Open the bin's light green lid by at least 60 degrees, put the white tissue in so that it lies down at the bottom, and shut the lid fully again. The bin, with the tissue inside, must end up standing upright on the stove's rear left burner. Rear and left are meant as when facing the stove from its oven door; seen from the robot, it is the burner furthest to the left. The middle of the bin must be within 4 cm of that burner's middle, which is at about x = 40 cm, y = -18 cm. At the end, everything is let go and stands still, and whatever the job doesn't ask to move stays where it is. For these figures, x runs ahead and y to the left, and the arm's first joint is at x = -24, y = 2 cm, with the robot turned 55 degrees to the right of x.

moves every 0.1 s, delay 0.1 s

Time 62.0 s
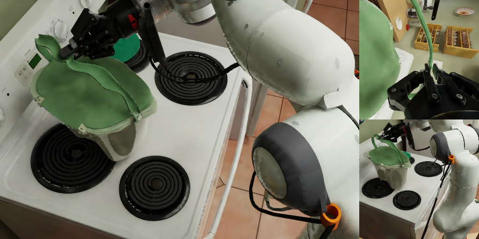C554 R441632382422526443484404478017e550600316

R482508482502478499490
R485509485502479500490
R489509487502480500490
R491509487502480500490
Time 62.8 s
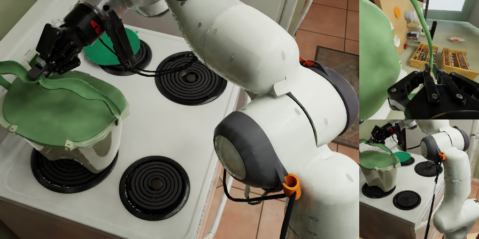C554 R430635371441527424491404473017e540608327

R505513500501493500490
R506513501501494500490
R507515501501494500490
R507516501501494500490
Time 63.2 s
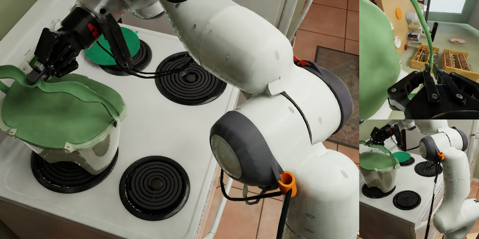C554 R430637371442527423491404473017e539609328

R507515500501495500490
R507512500501495500490
R507509499501495500490
R507508499501495500490
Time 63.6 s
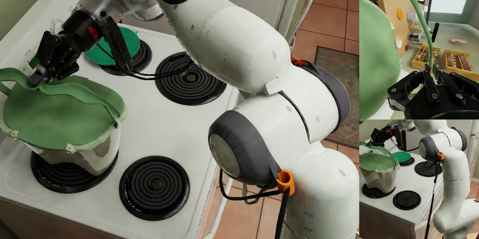C554 R430639372443527423491404473017e539609329

R507508499501495500490
R507507499501495500490
R506506500500496501490
R504505501500497500490
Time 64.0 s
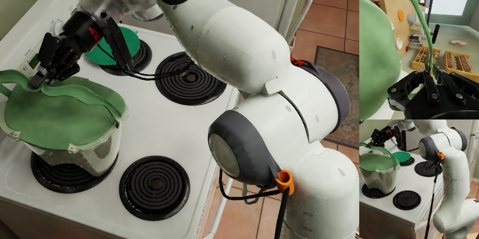C554 R431640371445528422492404472017e539609329

R503504502
R502502502
hold
hold
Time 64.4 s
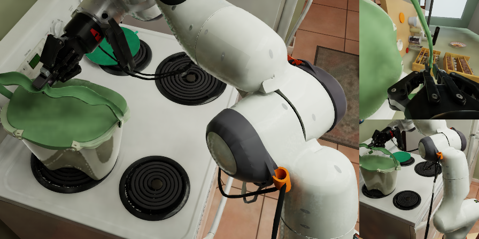C554 R431641371446528421492404472017e538610331

hold
hold
hold
R499497494505500499490
R498495488510500498490
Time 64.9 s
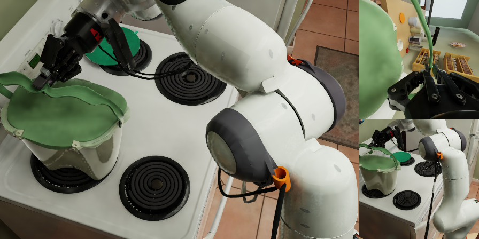C554 R432641371447529420492405470017e538610330

R496500479516501497490
R493504473522502496490
R490511468526503496490
R491517464528503496490
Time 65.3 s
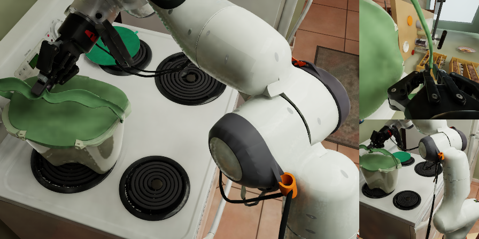C554 R430643366450544425489411455017e539607325

R494524463528503496490
R497529465528504496490
R500533468529504497490
R502535471529503497490
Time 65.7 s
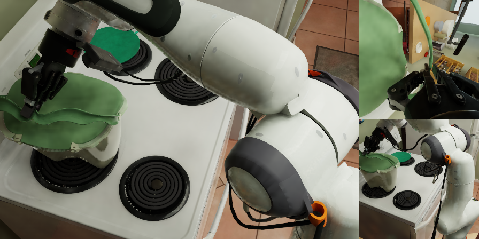C554 R426650357454565440484427433017e543601314

R504537474529503497490
R505538477530502497490
R506538481530502497490
R507538484530503497490
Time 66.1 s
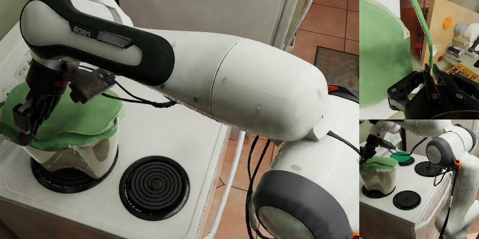C554 R424660350458582460481449416017e547598304

R507538487530503496490
R508539489530503496490
R509539491530503496490
R509539494530503497490
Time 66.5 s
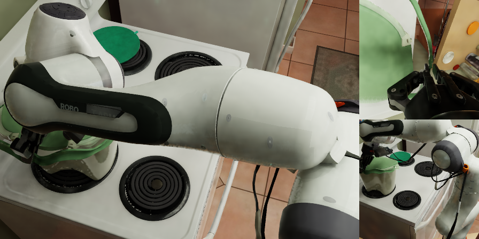C554 R423671347464592485479476405017e550596297

R510539497529502497490
R511539499529502497490
R512539502529501497490
R513539504529501497490
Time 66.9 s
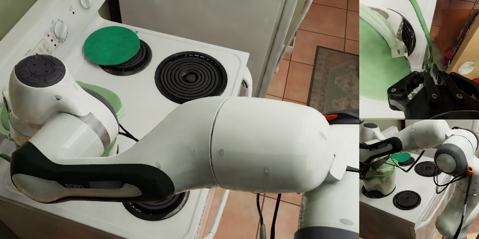C554 R423683347469594511478505403017e551596294

R513539508529501497490
R512538511529500497490
R510537514528500497490
R508536515527499497490
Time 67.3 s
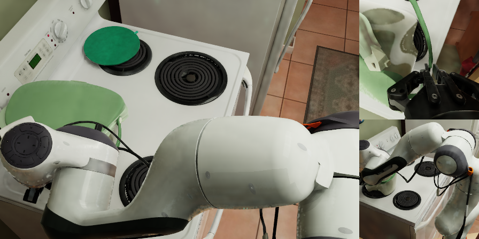C554 R426694350476589540478535409017e549596294

R506534518526498497490
R504533519526498497490
R502530520524498496490
R500527519523499496490
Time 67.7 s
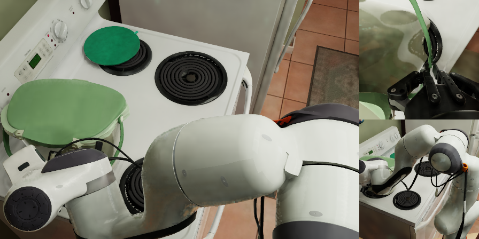C554 R427704357480574565481562424017e542598300

R498522516519499496490
R496518514516499497490
R496514508512499497490
R496511504509498498490
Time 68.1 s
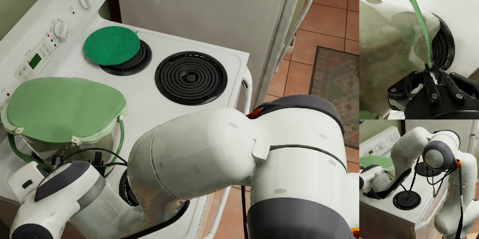C554 R427709363483564575483573434017e537601304

R497508498506498498490
R498506495503497499490
R499504492502497499517
R500504491502497499517
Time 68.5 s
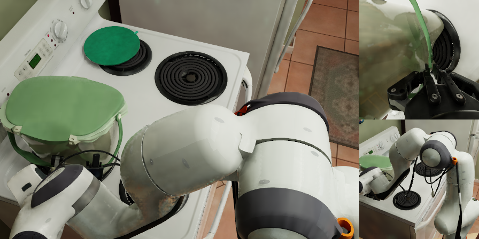C554 R426710365483562577483575436017e535602307

R501504491502497499517
R502506490501498499508
R505509491
R507509494
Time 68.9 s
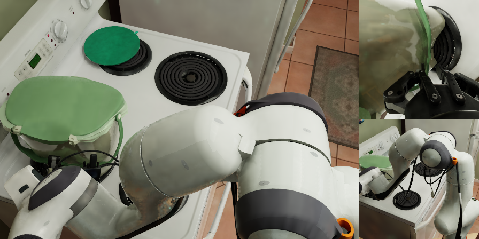C554 R425709363482560578484576437034e535602306

R507508497
R506505500
R503502501
hold
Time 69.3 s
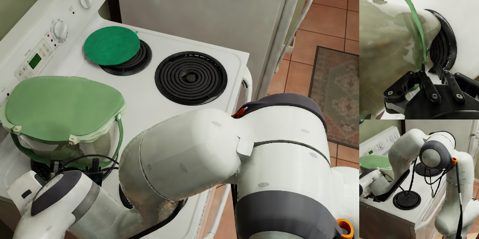C554 R427711363483560578485576437034e534602306

hold
R503484481
R507470463
R509455449499500500526
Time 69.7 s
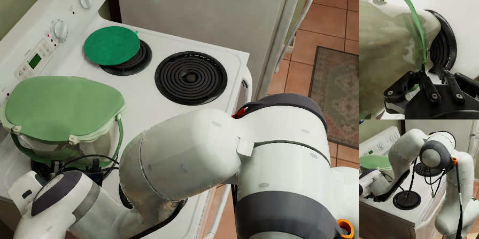C554 R426710360482561577484576437034e536601303

R512444442500500499526
R514437443501500498540
R514436445502500497540
R514456463501500497532
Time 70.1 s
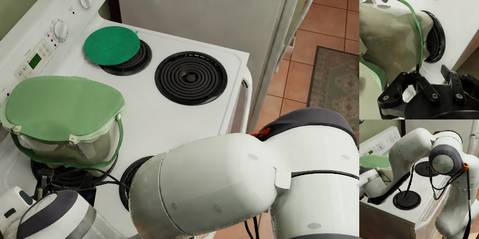C554 R426693343480560577483575437067e543598294

R512475480500500496522
R511492495499500496512
R509502501499501495500
R507504502498501496500
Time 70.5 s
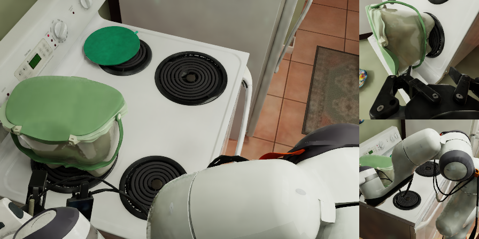C554 R427686338480559578483577438089e549596287

R505503501498500496500
R503502501498500497500
hold
hold
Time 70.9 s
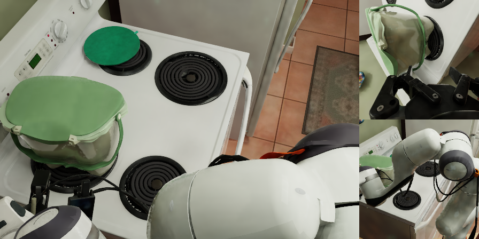C554 R429688338482561577485576437089e549596287

R499498498
R498497498
R498497498
R498498500
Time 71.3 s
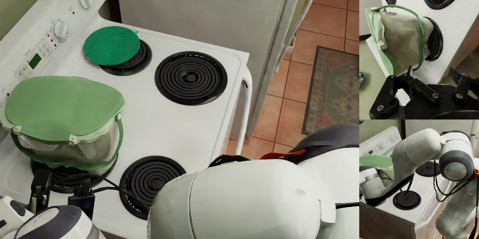C554 R429687338482561577485576437089e549596287

hold
hold
hold
hold
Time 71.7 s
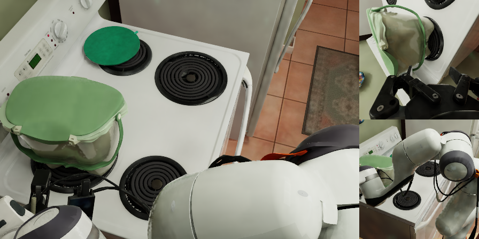C554 R429687338482561577485576437089e549596287

hold
hold
hold
hold
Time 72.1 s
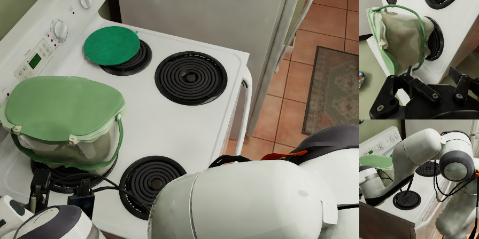C554 R429687338482561577485576437089e549596287

hold
hold
hold
hold
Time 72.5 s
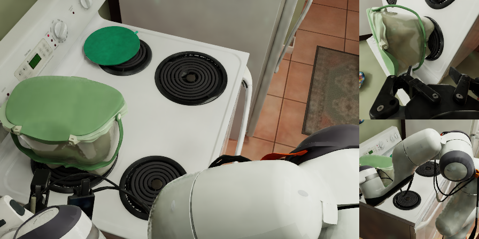C554 R429687338482561577485576437089e549596287

hold
hold
hold
hold
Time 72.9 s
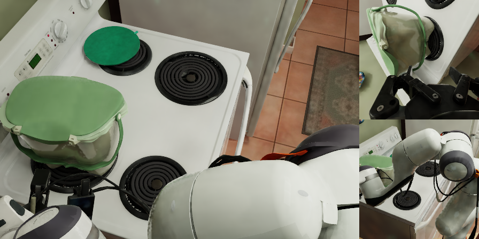C554 R429687338482561577485576437089e549596287

done
